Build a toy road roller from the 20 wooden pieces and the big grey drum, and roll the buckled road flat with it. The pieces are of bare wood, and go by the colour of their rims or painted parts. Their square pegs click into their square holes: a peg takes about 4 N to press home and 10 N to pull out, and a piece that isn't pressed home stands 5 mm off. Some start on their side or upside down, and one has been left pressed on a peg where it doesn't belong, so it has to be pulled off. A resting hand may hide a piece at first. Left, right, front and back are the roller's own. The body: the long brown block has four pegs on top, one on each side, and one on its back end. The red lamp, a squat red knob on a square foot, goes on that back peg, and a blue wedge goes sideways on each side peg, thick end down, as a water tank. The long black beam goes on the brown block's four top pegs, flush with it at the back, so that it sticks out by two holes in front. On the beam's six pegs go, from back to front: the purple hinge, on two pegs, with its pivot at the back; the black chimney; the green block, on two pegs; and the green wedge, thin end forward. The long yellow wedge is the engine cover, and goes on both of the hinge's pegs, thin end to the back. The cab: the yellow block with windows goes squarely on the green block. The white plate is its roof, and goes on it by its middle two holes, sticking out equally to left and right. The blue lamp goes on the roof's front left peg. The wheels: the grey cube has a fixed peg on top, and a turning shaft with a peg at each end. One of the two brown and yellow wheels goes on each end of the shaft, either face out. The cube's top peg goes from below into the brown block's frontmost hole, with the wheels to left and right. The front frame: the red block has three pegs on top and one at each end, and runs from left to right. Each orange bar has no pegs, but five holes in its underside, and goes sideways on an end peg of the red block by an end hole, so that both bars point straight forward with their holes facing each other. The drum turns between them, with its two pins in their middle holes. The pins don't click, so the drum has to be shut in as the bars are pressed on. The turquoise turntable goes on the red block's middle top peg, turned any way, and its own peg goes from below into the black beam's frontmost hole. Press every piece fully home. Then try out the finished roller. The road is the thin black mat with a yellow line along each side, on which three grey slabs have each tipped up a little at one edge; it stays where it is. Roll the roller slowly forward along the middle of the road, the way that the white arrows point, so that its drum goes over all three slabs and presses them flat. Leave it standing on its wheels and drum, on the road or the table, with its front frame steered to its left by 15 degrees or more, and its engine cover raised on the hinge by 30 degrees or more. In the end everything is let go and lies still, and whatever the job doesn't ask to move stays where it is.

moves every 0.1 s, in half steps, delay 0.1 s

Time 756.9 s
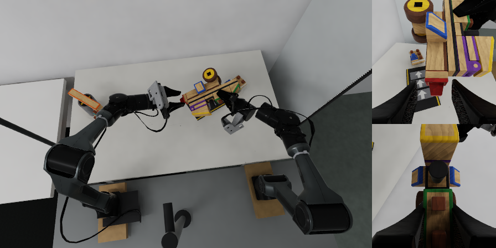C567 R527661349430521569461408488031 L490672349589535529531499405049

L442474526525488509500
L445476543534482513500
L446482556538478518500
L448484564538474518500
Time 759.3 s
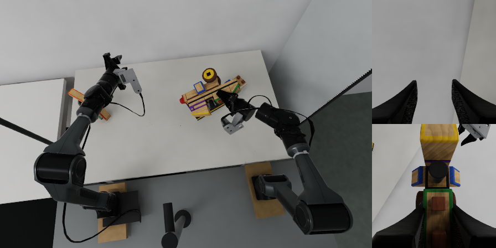C567 R527661349430521568462408488031 L430666386505542590520588458049

L421502496486486553500
L423504490482488553500
L425506486479490551500
L431508481475492548500
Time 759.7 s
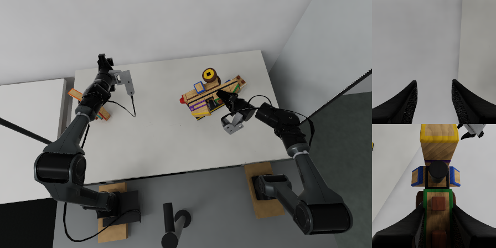C567 R527661349430521569462408489031 L418669384487550585503586450049

L433508478474494547500
L438508474472496546500
L439510472469498544500
L443510470467502543500
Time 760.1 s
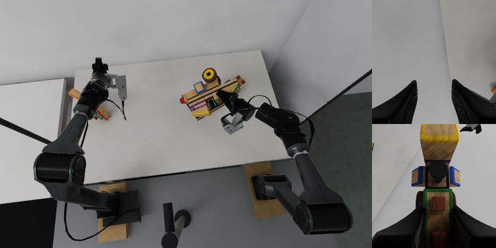C567 R527661349430521569462408489031 L409673379472560575490576436049

L445510466465504542500
L451510465463506538500
L455508466464508536500
L459508464465510532500
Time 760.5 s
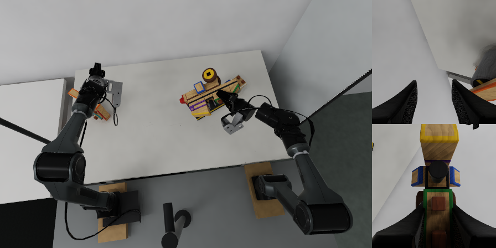C567 R527661349430521569462408489031 L403677372464570562479559422049

L462508463463512531500
L463508461462512528500
L466508461462514528500
L467508459462516525500
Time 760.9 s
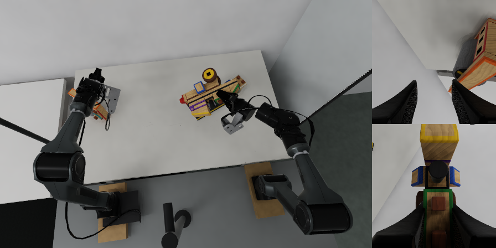C567 R527661349430521569462408489031 L401680365462578549471540413049

L469510456460516524500
L471508457461516522500
L472506462465516520500
L473504468471514519500
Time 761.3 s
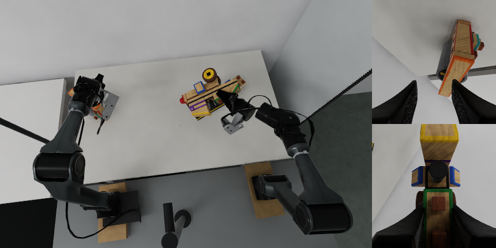C567 R527661349430521569462408489031 L401683359463585537462522410049

L471500478481510518500
L472498481482508517500
L472498481482506517500
L471500478480508516500
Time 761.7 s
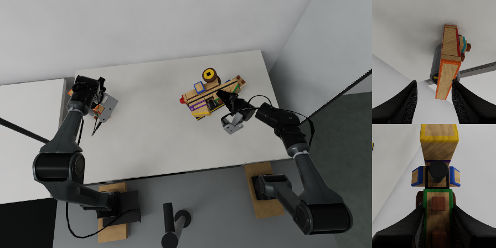C567 R527661349430521569462408489031 L401684355465588531457514411049

L472502477480508516500
L472502477479508517500
L472500481482506517500
L469498485486504517500
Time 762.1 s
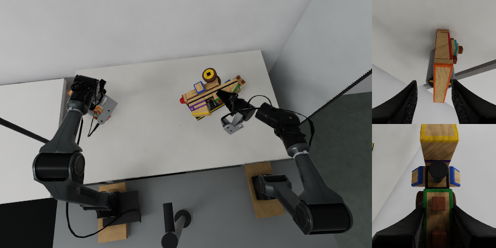C567 R527661349430521569462408489031 L402684353466590526453507412049

L471498490489504517500
L469498492492502516500
L469498492492502516500
L468498491492500516500
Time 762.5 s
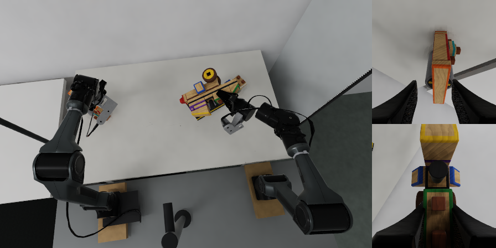C567 R527661349430521569462408489031 L402685352466591525452506412049

L470496495495502516500
L476496496496502514500
L484494499498502511500
L491498499
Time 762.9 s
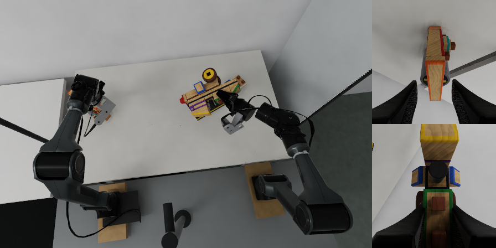C567 R527661349430521569462408489031 L399684352462589523451502413049

L496498499
hold
hold
hold
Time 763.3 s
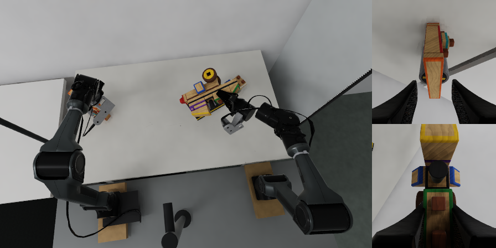C567 R527661349430521569462408489031 L398684352460589523451500413049

L495522504
L491538506
L489544505
L490544508
L491536506
L491532506
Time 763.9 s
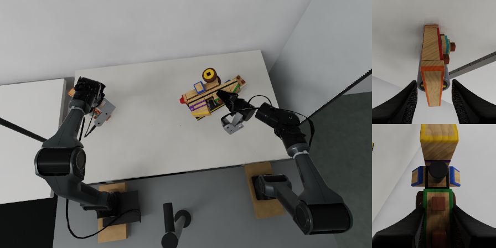C567 R527661349430521569462408489031 L397690352460589522451499413049

L492528504
L495520504
L496518502
L496518502
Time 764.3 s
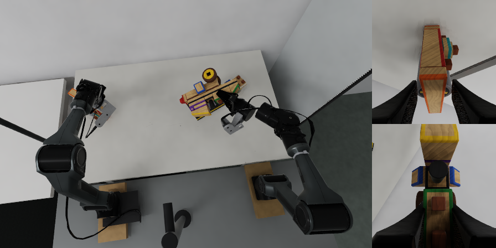C567 R527661349430521569462408489031 L395694353460589522451499413049

L494522501
L494518501
L497512501
L497508501
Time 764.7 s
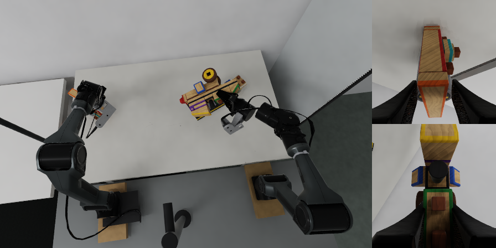C567 R527661349430521569462408489031 L395696353460589522451499413049

L500506500
L500506500
L501506498
L501504498
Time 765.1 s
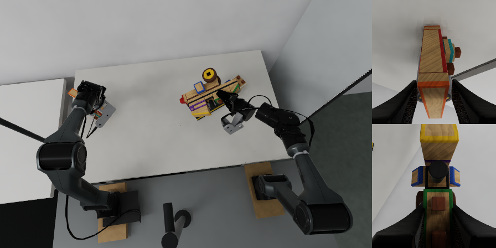C567 R527661349430521569462408489031 L395697354460589522451499413049

L501504498501498498460
L498502499501498498460
L500500500501498498467
L500500500501498498470
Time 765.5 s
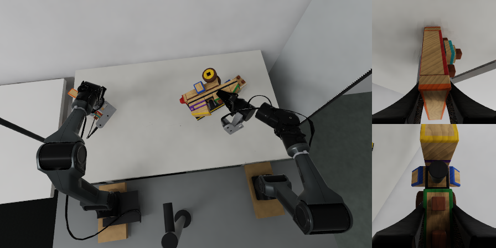C567 R527661349430521569462408489031 L395697353460589522451500413031

L500500500501498498470
L500500500501500498470
hold
hold
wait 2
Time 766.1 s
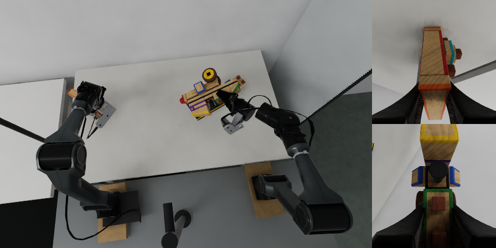C567 R527661349430521569462408489031 L395697353460589522451500413031

hold
L506470499502496497490
L512442496504494493490
L512440496504494493490
L530438494510488488490
L545442494518482481490
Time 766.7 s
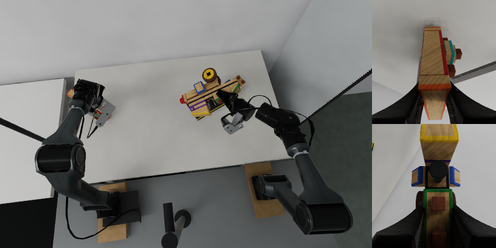C567 R527661349430521569462408489031 L396694352463591521455502411031

L558446493520474473490
L566448491523472469490
L572452490521472468490
L573456491520472466490
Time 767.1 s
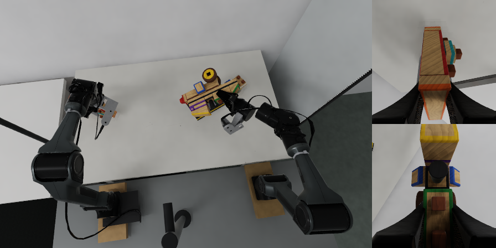C567 R527661349430521569462408489031 L403688350472593524471516406031

L575460487519472464490
L575464485517472463490
L576464486515472462490
L578464487515472459490
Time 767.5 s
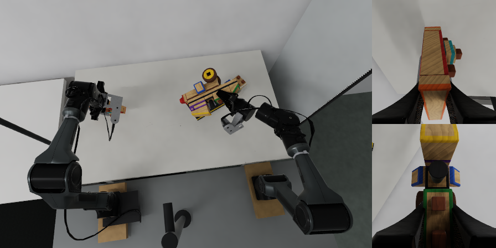C567 R527661349430521569462408489031 L413683347485595529494528404031

L579462485513472458490
L582460485511472457490
L583460483511474457490
L583460483510474456490
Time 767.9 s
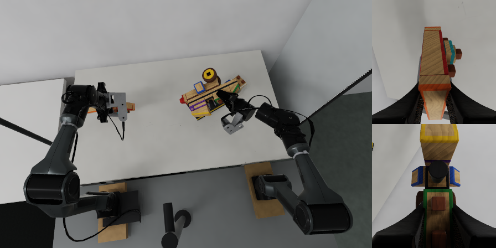C567 R527661349430521569462408489031 L422680344497595532513532406031

L583462483508474455490
L585462484508474452490
L586462482506476451490
L586462482506476451490
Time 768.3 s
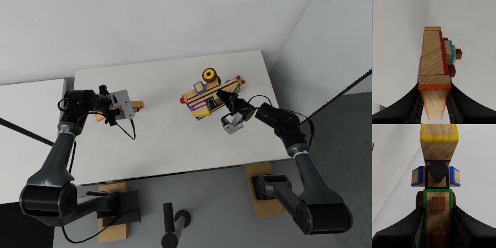C567 R527661349430521569462408489031 L432676340510593534534529411031

R496474517501508513490 L585462484506476451490
R492450533501514524490 L583462487503478452490
R492448533502514523490 L568466495505484460490
R494434539500518529490 L568464495503484459490
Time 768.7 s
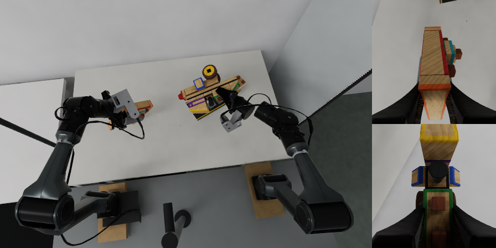C567 R526658351432517571468406491031 L441673335523590536551520416031

R492424541500520533490 L573464491503480456490
R491420542496520538490 L579462490501478451490
R491418539494520542490 L580462488500478450490
R490438522497512529490 L562466497502484461490
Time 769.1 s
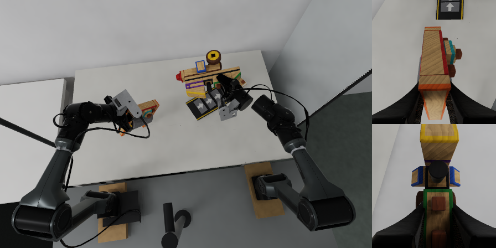C567 R526649360442507581487401499031 L449671330536586538564507423031

R489440517497510529490 L560466496500484460490
R484440513497506529490 L559466498500484460490
R485444509501502524490 L555466500501486462490
R482442502501500524490 L555466500500486464490
